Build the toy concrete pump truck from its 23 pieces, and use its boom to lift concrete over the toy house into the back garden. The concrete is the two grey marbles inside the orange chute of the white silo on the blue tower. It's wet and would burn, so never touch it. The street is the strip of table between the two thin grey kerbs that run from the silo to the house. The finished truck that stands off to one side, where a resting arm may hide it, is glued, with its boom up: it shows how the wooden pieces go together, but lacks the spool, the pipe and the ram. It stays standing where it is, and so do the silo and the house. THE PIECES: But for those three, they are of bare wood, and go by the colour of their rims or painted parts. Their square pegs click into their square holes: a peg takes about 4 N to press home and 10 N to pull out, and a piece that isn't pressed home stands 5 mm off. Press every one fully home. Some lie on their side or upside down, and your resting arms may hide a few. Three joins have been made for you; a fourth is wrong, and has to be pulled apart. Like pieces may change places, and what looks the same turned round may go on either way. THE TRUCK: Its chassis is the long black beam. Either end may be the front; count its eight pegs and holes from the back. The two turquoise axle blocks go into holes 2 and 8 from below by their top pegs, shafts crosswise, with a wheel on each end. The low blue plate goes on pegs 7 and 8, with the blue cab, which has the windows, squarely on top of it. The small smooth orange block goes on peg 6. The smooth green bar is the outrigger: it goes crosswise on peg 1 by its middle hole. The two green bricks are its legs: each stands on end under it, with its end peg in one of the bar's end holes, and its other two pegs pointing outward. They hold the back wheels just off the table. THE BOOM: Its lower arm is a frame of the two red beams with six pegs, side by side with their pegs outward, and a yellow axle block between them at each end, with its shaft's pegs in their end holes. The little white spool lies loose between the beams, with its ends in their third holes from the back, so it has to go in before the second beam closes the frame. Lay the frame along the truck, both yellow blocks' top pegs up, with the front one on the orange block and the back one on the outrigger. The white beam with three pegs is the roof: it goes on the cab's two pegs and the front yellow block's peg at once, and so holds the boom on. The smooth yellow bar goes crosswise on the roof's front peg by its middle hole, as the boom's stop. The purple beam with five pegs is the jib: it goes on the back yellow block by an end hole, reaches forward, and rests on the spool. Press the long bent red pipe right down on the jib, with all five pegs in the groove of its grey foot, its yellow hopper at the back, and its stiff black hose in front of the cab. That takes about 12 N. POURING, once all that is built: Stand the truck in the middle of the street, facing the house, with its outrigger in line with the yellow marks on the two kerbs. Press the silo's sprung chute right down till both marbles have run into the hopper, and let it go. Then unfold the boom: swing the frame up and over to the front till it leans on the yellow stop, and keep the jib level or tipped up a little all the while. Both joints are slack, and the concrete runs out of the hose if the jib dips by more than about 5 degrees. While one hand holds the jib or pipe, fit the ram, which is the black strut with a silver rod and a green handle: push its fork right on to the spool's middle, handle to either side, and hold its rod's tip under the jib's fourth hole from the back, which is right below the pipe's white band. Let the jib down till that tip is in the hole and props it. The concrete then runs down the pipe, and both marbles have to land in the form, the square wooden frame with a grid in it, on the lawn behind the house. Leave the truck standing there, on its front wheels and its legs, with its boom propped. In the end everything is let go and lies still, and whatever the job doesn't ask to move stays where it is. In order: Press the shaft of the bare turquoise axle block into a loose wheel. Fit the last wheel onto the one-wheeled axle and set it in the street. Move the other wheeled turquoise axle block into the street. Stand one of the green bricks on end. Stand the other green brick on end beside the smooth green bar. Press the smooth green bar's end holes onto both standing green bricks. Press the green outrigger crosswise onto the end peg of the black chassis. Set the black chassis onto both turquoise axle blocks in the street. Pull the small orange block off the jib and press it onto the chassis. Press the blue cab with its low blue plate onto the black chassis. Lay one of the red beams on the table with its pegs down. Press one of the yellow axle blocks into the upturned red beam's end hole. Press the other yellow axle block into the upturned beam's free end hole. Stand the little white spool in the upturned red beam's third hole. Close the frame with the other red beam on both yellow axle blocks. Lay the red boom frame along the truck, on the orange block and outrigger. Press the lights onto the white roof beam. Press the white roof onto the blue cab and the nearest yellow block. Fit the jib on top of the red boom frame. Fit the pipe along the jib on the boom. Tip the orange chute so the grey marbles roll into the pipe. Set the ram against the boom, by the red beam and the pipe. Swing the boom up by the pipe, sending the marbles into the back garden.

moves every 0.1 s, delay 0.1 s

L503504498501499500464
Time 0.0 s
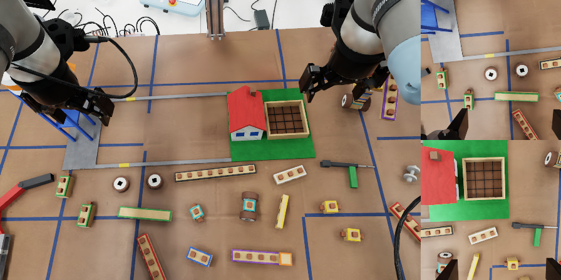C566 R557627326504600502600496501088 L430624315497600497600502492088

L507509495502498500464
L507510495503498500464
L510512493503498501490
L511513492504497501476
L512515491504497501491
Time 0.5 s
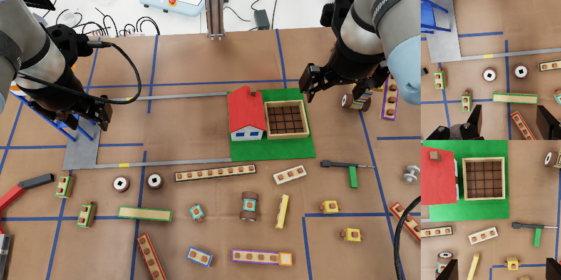C566 R557627326504600502600496501088 L432626314497600499600503494056

L513516491505497501500
L514517491505496501500
L514518490505496501500
L513517491505496501500
L513517490504497501500
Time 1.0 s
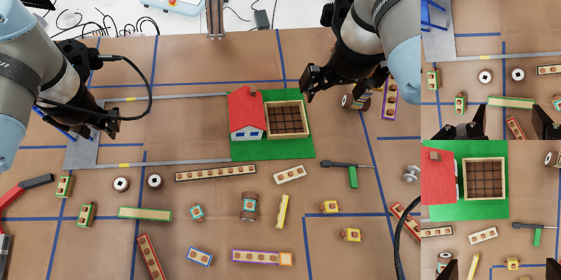C566 R557627326504600502600496501088 L435631311496600504600504498052

L513517490504497501500
L514517490505497501500
L514518490505496501500
L514518490505496501500
L514518490505496501500
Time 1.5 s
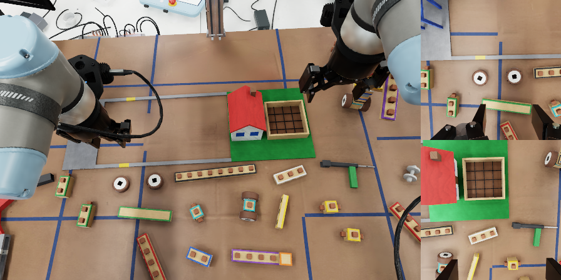C566 R557627326504600502600496501088 L439636308495600508600505501052

L514518490505496500500
L513517491505497500500
L513517491505497500500
L513517491504497501500
L513517490504497501500
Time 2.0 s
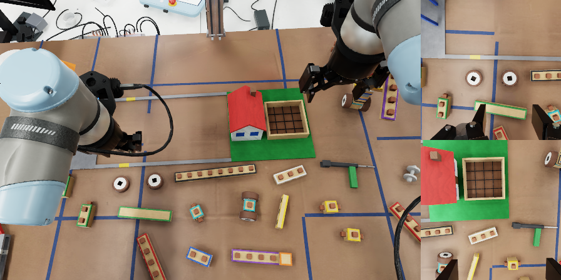C566 R557627326504600502600496501088 L443642305495599513600505505052

L513517490504496501500
L514517490505496501500
L514517490505496501500
L514517490505496501500
L513517491505497501500
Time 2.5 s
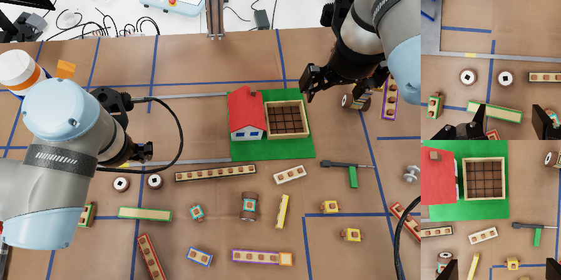C566 R557627326504600502600496501088 L447647303493598517599505509052

L513517491505497501500
L513517491505497501500
L513517490505496501500
L513517490505496501500
L514517490505496500500
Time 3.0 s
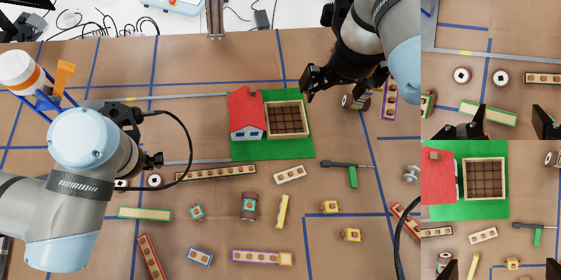C566 R557627326504600502600496501088 L451652300491597522599506513052

L514518490505496500500
L514518490505496500500
L513517491504497501500
L513517491504497501500
L513518490504497501500
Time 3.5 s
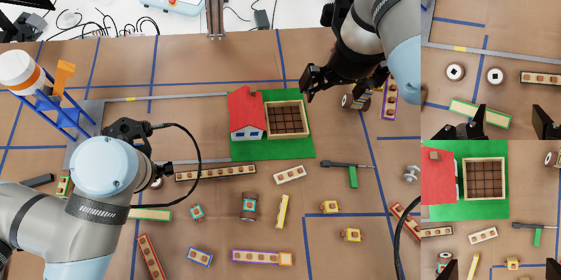C566 R557627326504600502600496501088 L455657297490596526598505518052

L513518490504497501500
L513518490505496501500
L514518490505496501500
L514518490505496501500
L514518490505496501500
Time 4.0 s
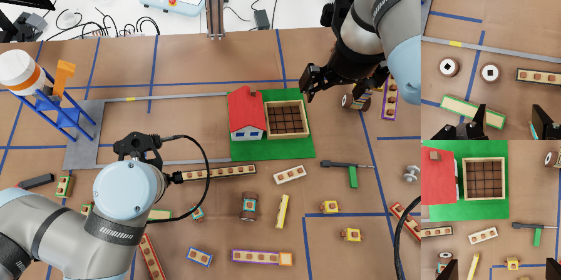C566 R557627326504600502600496501088 L459663294488595530598505521052

L513518491504497501500
L513518491504497501500
L513518490504497501500
L513518490504496501500
L513518490505496501500
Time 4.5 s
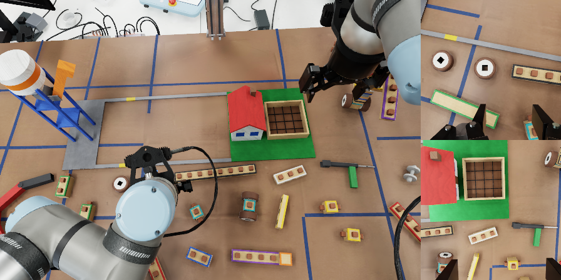C566 R557627326504600502600496501088 L463668291486593534597505525052

L513518490505496501500
L513518490505496501500
L514518490505496500500
L513518490504497500500
L513518490504497500500
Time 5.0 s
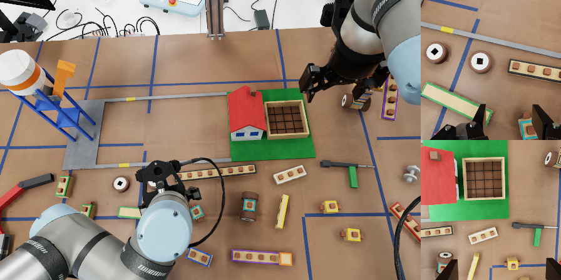C566 R557627326504600502600496501088 L467673288484591538595504529052

L513518490504497501500
L513518490505497501500
L513518490505496501500
L514518490505496501500
L514518490505496501500
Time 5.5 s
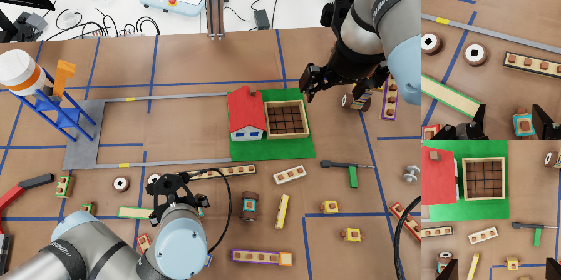C566 R557627326504600502600496501088 L470679285482589542594503533052

L514518490505496501500
L513517491504497501500
L512517491504497501500
L512516491504497501500
L511516491504497501500
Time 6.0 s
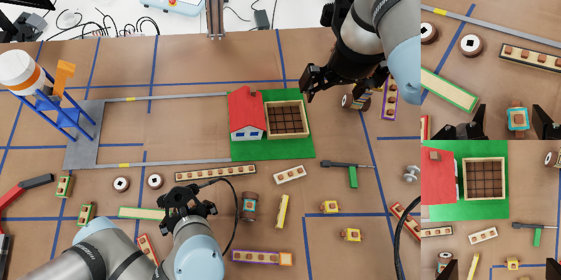C566 R557627326504600502600496501088 L474684282480587545593503537052

L511515492504497501500
L510513493503497500500
L509512493503498500500
L508511494503498500500
L507510495503498500500
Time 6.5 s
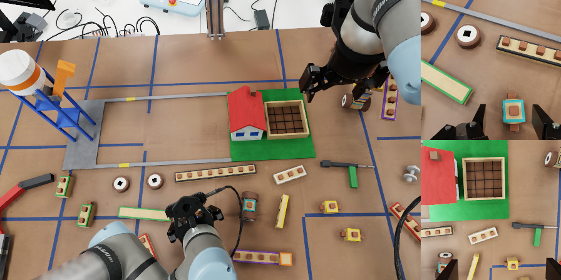C566 R557627326504600502600496501088 L477688280478585548592502539052

L506509495502498501500
L506508495
L506507496502499501500
L506506497
L505505497502499500500
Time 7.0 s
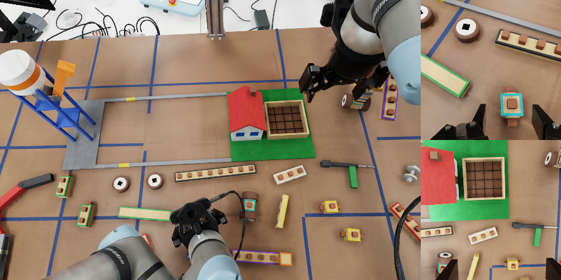C566 R557627326504600502600496501088 L479691278476584549591501541052

L504504498
L504503498
L504503499
L504503499501499500500
L504503499
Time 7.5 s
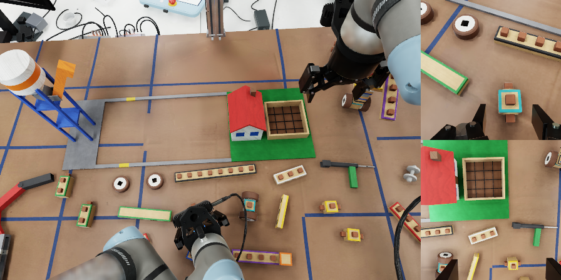C566 R557627326504600502600496501088 L480692277476583550591501542052

L504503499
L503503499
L503503499501499500500
L503502499
L503502499
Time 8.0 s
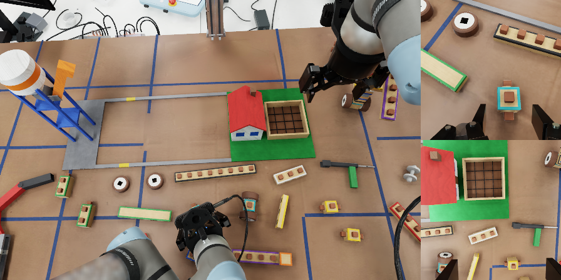C566 R557627326504600502600496501088 L481693277475583550590501543052

L503502499
L503503499502499500500
L504503499
L504503499
L503502499
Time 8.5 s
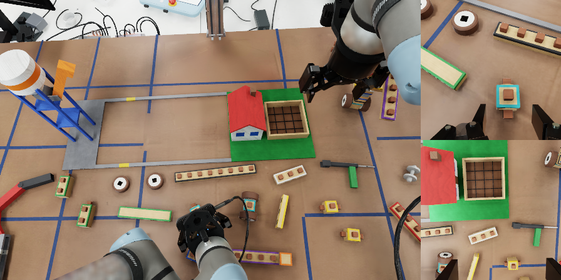C566 R557627326504600502600496501088 L481694277475582551590500543052

L502501499
hold
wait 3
L500502502
L499504503
L498508506
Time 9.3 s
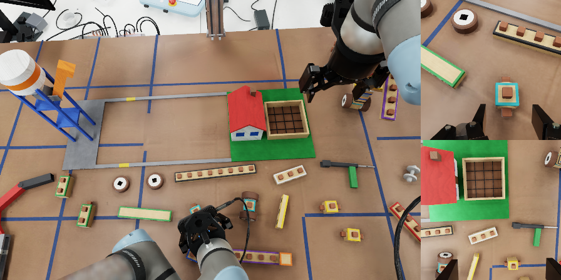C566 R557627326504600502600496501088 L482695276475582552590500544052

L497510507
L495512508
L495513507
L495512507
L496511506
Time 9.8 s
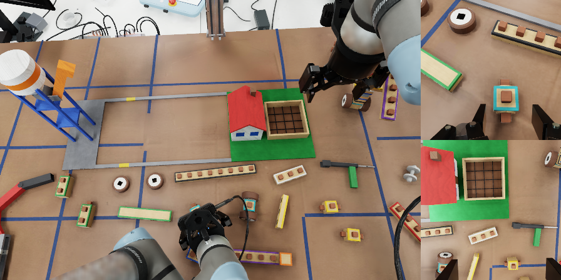C566 R557627326504600502600496501088 L481697278475582552590500544052

L496510506
L496510505
L496509505
L496508504
L497507503
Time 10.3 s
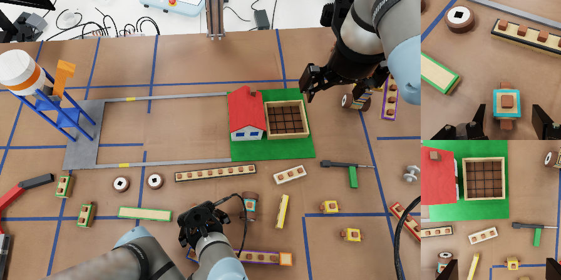C566 R557627326504600502600496501088 L481700280475582552590500544052

L497506503
L497506503
L497505503
L498505502
L498505502
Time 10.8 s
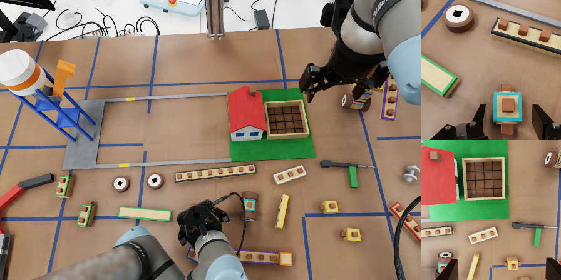C566 R557627326504600502600496501088 L480702281475582552590500544052

L498505502
L498504502
L498504502
L498504502
L498504502
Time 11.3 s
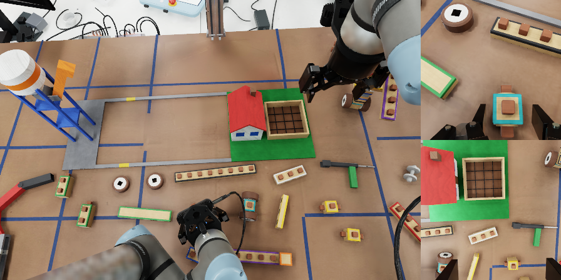C566 R557627326504600502600496501087 L480703282475582552590500544052

L497504502
L497504502
L497504502
L498504502
L498503501
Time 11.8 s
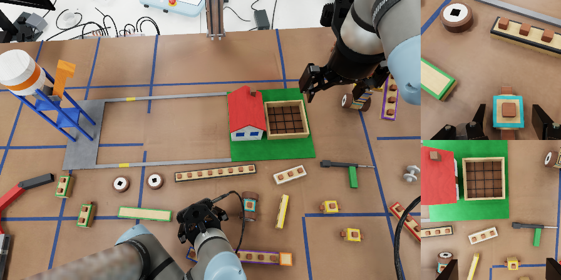C566 R557627326504600502600496501087 L479704282475582552590500544052

L498503501
L499502500
hold
L499501500500500500460
L499500500500500500460
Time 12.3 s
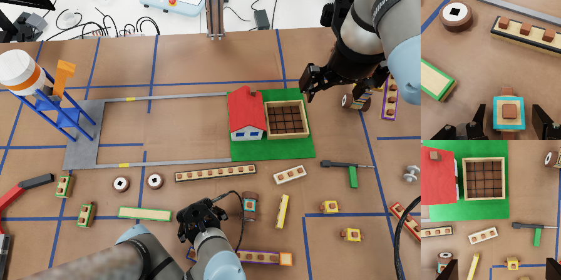C566 R557627326504600502600496501087 L479705283475582552590500544052

L499500500500500500460
hold
L500500500500500500461
L500500500500500500468
L500500500500500500468
